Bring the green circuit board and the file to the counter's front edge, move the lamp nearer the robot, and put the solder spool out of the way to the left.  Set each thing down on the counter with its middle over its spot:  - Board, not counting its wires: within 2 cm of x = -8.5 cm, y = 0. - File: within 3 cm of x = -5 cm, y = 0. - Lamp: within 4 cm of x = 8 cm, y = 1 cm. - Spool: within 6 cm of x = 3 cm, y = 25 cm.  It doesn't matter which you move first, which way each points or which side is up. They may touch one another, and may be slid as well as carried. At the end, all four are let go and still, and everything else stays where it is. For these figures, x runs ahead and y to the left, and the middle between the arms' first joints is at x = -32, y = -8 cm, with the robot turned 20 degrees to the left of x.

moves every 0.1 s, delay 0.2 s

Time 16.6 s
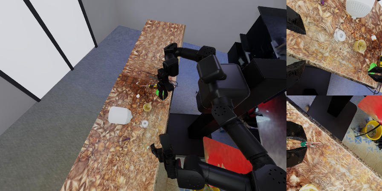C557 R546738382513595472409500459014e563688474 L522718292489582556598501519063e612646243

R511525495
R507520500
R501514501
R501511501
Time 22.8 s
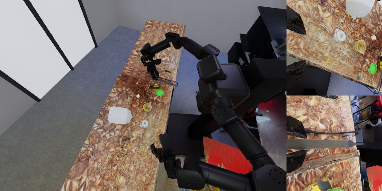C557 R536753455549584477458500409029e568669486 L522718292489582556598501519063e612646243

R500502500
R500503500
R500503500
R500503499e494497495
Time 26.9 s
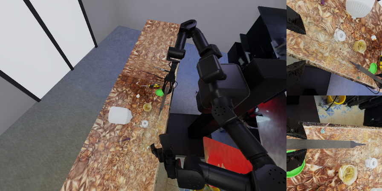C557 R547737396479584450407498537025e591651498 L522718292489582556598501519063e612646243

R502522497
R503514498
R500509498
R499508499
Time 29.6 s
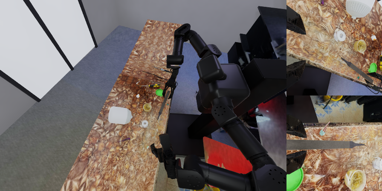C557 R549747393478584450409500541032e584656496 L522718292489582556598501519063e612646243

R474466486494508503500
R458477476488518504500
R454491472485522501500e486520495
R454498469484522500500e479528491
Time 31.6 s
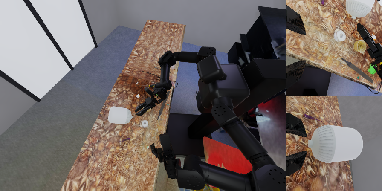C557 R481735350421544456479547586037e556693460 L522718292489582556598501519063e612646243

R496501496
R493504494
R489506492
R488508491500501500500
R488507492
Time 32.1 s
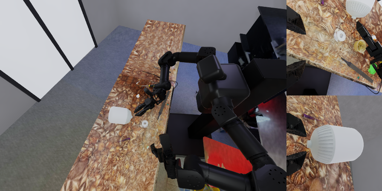C557 R479736349421544456479547586037e556694458 L522718292489582556598501519063e612646243

R490506492
R491504495
R493503496
R496502497500500500463
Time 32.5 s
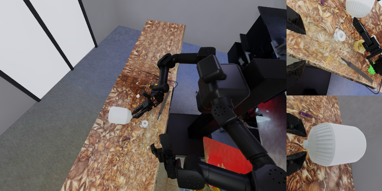C557 R474739346421544457479547586037e554695454 L522718292489582556598501519063e612646243

R499501499500500500463
R500500499500500500473
R500499500500500500478
R500499500500500500478
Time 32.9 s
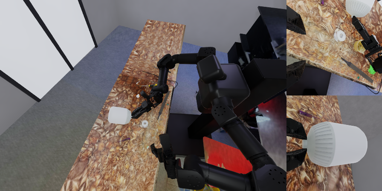C557 R473739345421544457479547586023e554695452 L522718292489582556598501519063e612646243

R500500500500500500478
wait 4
R500493500
R500487500
R499476501
R498467502
R503470512500493501490
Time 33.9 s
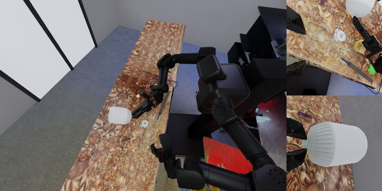C557 R473737345422545457480547586023e554693454 L522718292489582556598501519063e612646243

R509476522500485501490
R512487541500480501490e526480558
R516491549500476502490e534480560
R516497557500476501490
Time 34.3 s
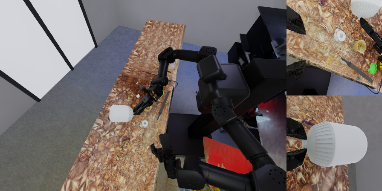C557 R478729349431545444465547581023e556686465 L522718292489582556598501519063e612646243

R516496556500476501490
R513496556501476502490
R515498554501475501490
R515498553501476501490e512492511
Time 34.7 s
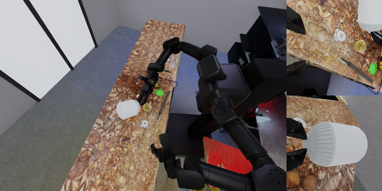C557 R489728367459544420436548559023e568677483 L522718292489582556598501519063e612646243

R515497552501476501490e506497506
R517497549499475500490
R518498548500475501490
R518499546500475501490
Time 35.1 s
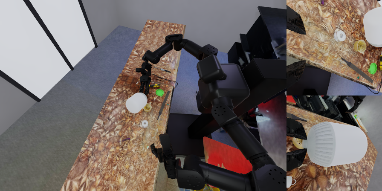C557 R499728388494544410417548529023e572673488 L522718292489582556598501519063e612646243

R519499545500474501490
R517504543500475501490
R516506540500476500490e484513482
R509518522501487500490e489517486
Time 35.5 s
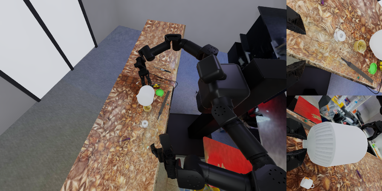C557 R509727408529543415412547494023e568673485 L522718292489582556598501519063e612646243

R501527504
R501524500
R500517500
R500511499
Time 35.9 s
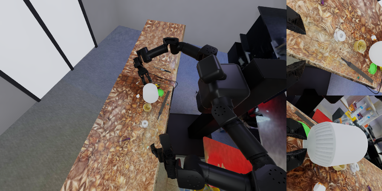C557 R512734417542544421414547480023e565678480 L522718292489582556598501519063e612646243

R500509499
R500505499
R500502499
hold
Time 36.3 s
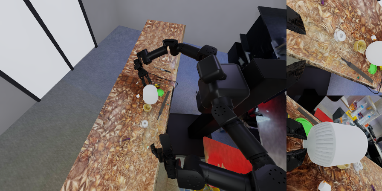C557 R512739417542544421414547480023e564680479 L522718292489582556598501519063e612646243

hold
R500500500500500500516
R500500500500500500516
R500500500500500500513
R500500500500500500506
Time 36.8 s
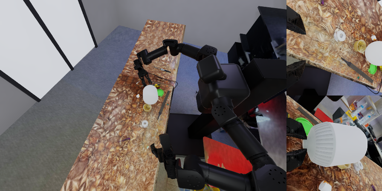C557 R513739417542544421414547480028e564680479 L522718292489582556598501519063e612646243

hold
hold
hold
hold
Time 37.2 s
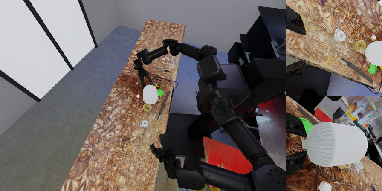C557 R513739417542544421414547480037e564680479 L522718292489582556598501519063e612646243

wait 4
R498498503
R497495506
R493489512
R490484518
R488484518
R489485516
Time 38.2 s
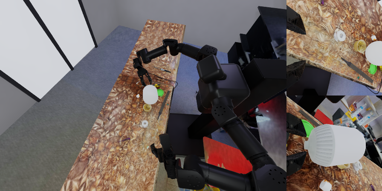C557 R511736420543544421414547480037e563679478 L522718292489582556598501519063e612646243

R492489511
R494493507
R497497503
R499498500
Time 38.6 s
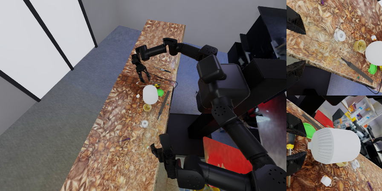C557 R508731426542544421414547480037e561678477 L522718292489582556598501519063e612646243

hold
hold
hold
hold
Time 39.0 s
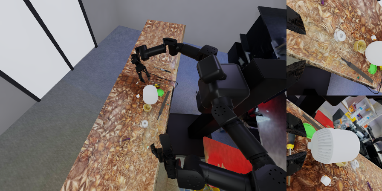C557 R507731426543544421414547480037e561677476 L522718292489582556598501519063e612646243

hold
hold
hold
hold
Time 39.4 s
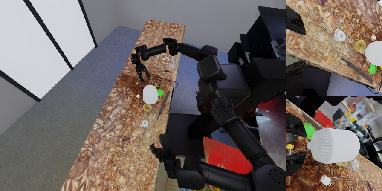C557 R507731426542544421414547480037e561677476 L522718292489582556598501519063e612646243

hold
hold
hold
hold
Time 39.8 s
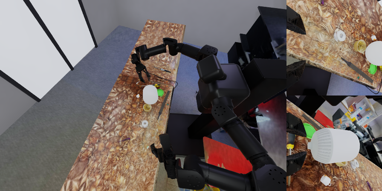C557 R507731426542544421414547480037e561677476 L522718292489582556598501519063e612646243

hold
hold
hold
hold
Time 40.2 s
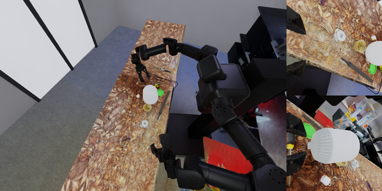C557 R507731426542544421414547480037e561677476 L522718292489582556598501519063e612646243

done
